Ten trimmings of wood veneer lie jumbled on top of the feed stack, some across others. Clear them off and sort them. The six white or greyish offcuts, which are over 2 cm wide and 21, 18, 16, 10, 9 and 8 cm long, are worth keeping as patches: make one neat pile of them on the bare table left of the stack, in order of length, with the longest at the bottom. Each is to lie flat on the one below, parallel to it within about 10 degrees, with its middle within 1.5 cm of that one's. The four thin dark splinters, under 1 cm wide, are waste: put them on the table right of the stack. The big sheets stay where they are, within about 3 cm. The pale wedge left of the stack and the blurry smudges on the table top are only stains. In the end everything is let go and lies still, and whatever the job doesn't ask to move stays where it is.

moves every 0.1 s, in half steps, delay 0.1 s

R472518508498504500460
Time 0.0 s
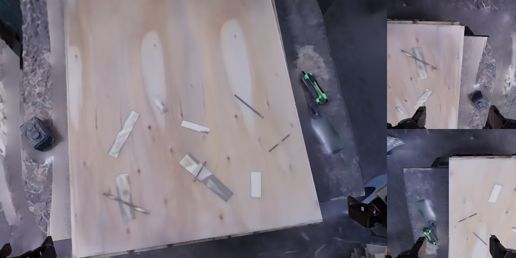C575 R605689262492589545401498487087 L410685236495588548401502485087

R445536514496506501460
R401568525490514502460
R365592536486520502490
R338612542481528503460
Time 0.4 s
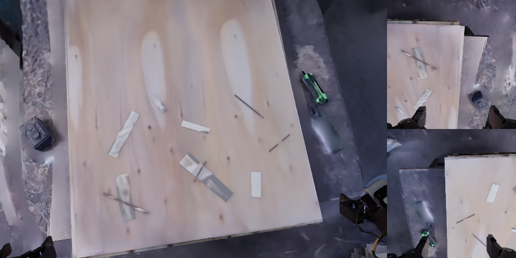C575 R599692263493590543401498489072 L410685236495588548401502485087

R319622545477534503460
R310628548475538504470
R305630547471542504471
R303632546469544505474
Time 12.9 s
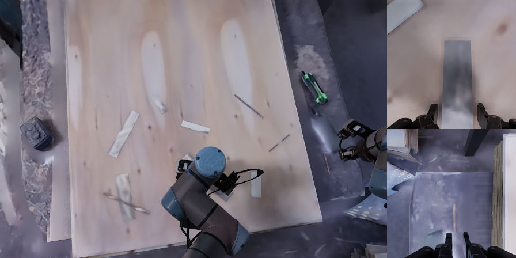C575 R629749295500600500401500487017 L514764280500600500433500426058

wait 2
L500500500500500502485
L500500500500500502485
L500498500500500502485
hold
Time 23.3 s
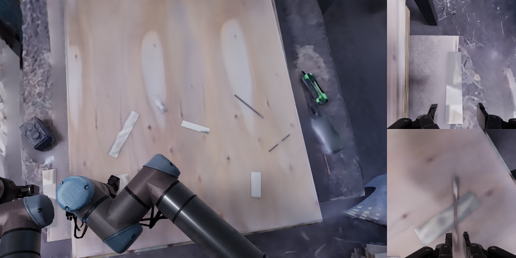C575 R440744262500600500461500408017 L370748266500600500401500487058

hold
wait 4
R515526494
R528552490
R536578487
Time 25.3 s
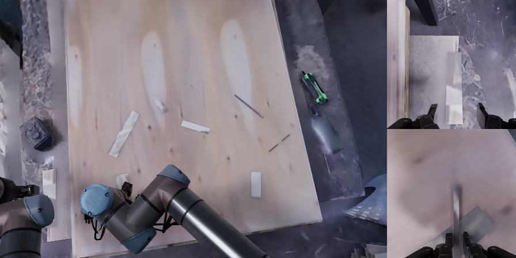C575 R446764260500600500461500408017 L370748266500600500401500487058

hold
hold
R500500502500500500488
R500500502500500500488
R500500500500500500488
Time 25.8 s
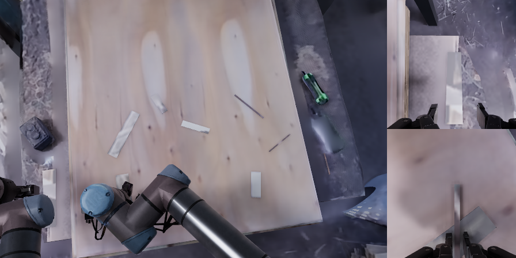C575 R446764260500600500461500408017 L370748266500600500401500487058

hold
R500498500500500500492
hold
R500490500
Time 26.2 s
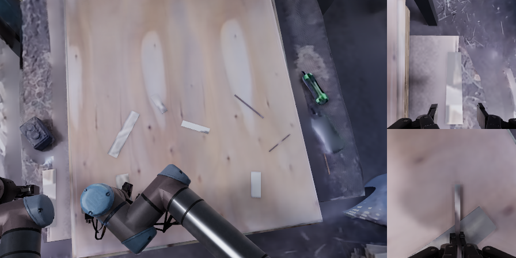C575 R446764260500600500461500408007 L370748266500600500401500487058

R500484500
R504466501
R508450501
R523440506
R537438508
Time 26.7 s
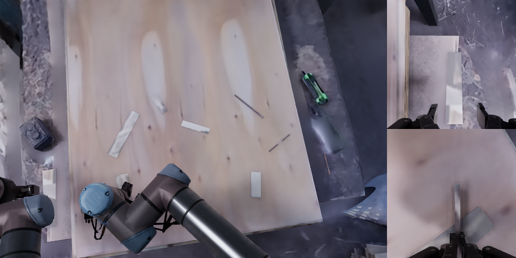C575 R446761260500600500461500408006 L370748266500600500401500487058

R543450509
R545462509
R536476506
R524486504
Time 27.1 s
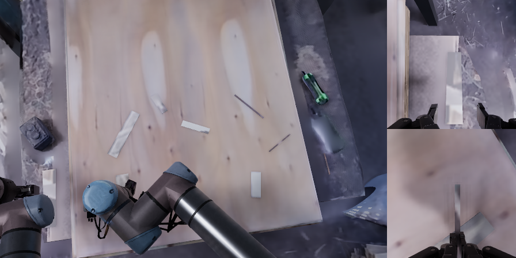C575 R450756261500600500461500408006 L370748266500600500401500487058

R514492500
R508494499
R504496499
R502496500
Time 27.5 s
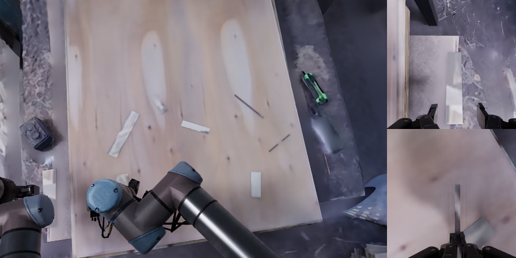C575 R453754261500600500461500408006 L370748266500600500401500487058

R502496500
hold
hold
hold
hold
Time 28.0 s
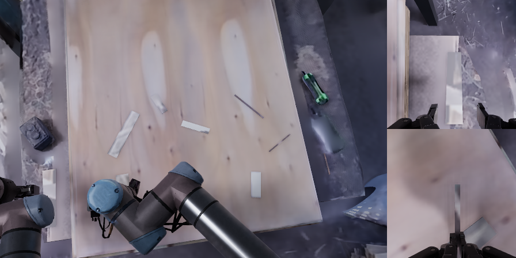C575 R453754261500600500461500408006 L370748266500600500401500487058

hold
R535500507500504500493 L527498522500504500492
R573500513500508500493 L554496543500508500492
R626500524500516500493 L599492580500518500492
R669500532500522500493 L635492608500526500490
R699502537500528500493 L662490630500534500495
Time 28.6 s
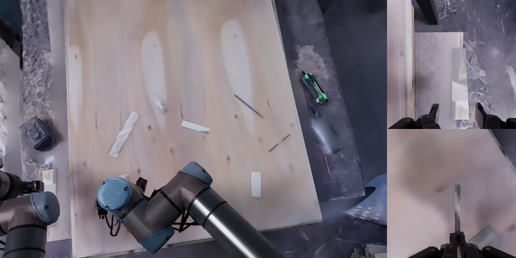C575 R461754263500600500458500409006 L376747271500600500401500490052

R716502540500532500493 L680488643500540500500
R726502541500536500493 L688488648500546500500
R730502542500538500493 L693488651500550500500
R732502542500542500493 L695488654500552502500
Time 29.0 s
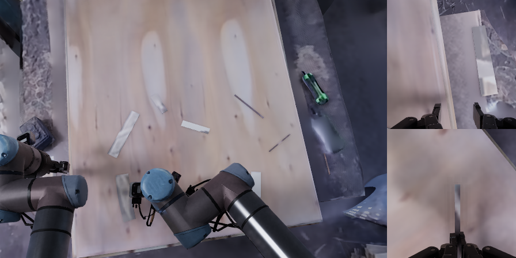C575 R482754267500600500448500414006 L393746285500600501400500503048

R732502542500544500493 L695488654498552502500
R733502540500546500493 L695488654498550502500
R733502540500548500493 L693490651498548500500
R733502540500550500493 L673490636500540500500
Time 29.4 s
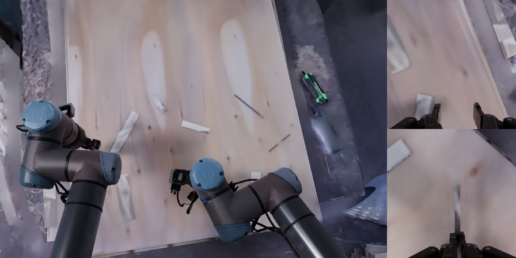C575 R514754273500600500432500426006 L419744306500600500404500527049

R733502540500550500493 L654492619500532500500
R732502542500550500493 L621496592500522500500
R734502542500550500493 L592498571500516500500
R734502542500550500493 L560500546500510500500
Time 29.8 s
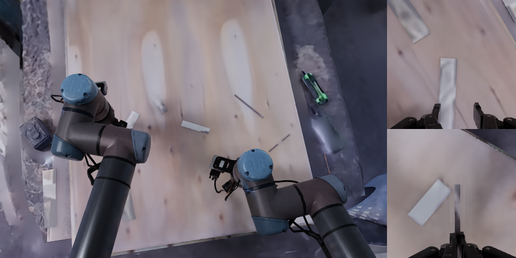C575 R542754279500600500419500442006 L438743321500600501408500540049

R735502540500550500493 L536500528
R735502540500548500493 L518502513
R733502540500546500493 L509502505
R733502540500542500493 L504504503
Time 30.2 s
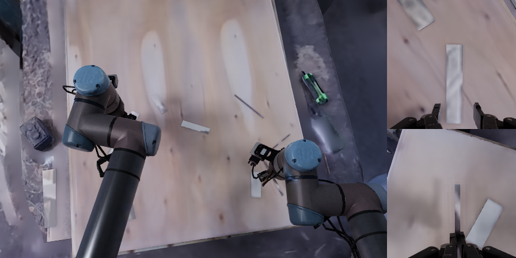C575 R570754284500600500408500460006 L443742325500600501410500543049

R732500542500540500493 L502504500
R734500542500538500493
R734502544500534500493
R732520542498528500493
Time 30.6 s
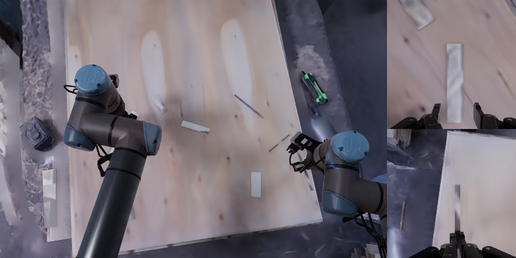C575 R594754289500600501403500474006 L444743326500600501410500543049

R728536541498522500493
R691586534498514500493
R654630526500508500493
R600650518
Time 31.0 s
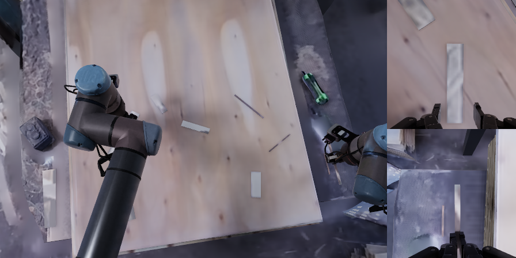C575 R621756294500600500401500485006 L444743326500600500410500543049

R560658507
R530636503
R514614500
R506586499
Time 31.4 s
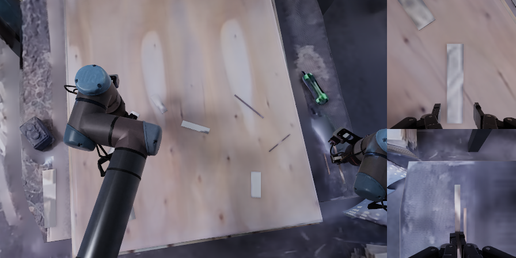C575 R633775296500600501401501487006 L444743326500600500410500543049

R502564498
R500546498
R498534500
R498524500
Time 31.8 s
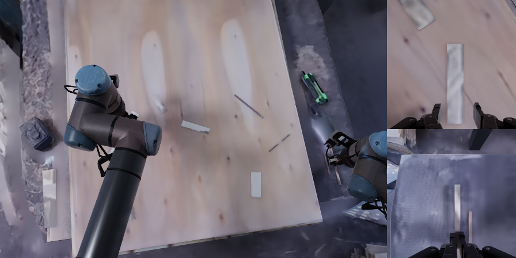C575 R634783296500600501401501487006 L444743325500600500410500543049

R498516500
R498510500
R498508500
R498506500
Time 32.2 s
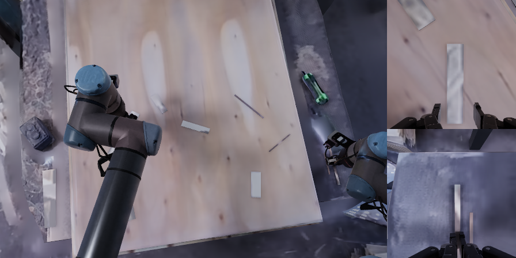C575 R634785296500600501401501487006 L444743325500600500410500543049

R498504500
hold
hold
hold
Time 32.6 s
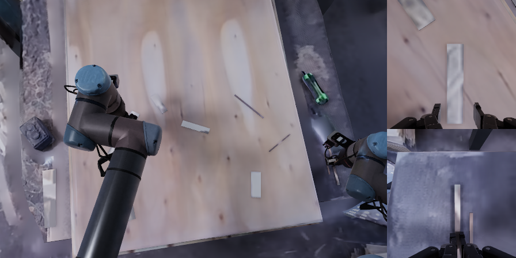C575 R634786296500600500401500487006 L444743325500600500410500543049

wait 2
R500498500500500500514 L494526487
R500498500500500500514 L488552472
R500462500500500500514 L483584463
R502426500500500500514 L480606458
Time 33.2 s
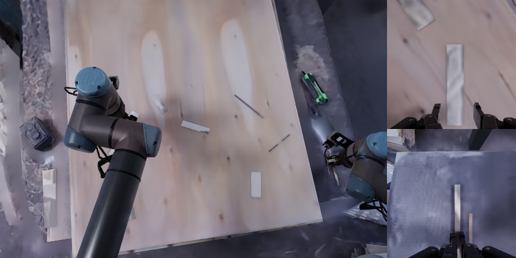C575 R634786296500600500401500487007 L443745324500600501410500543049

R502366500500500500512 L483602467
R502318500 L488592474
R502308500 L492572485
R500310500 L495556491
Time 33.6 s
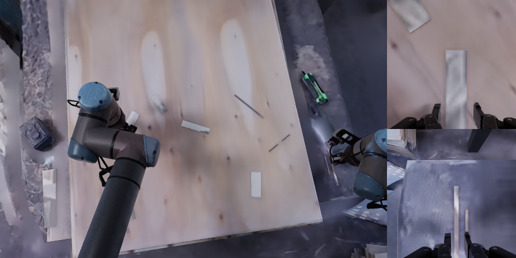C575 R634776296500600500401500487020 L441755321500600501410500543049

R500346500 L497542493
R500378498 L499532496
R500418498 L498522498
R500450500 L500516498
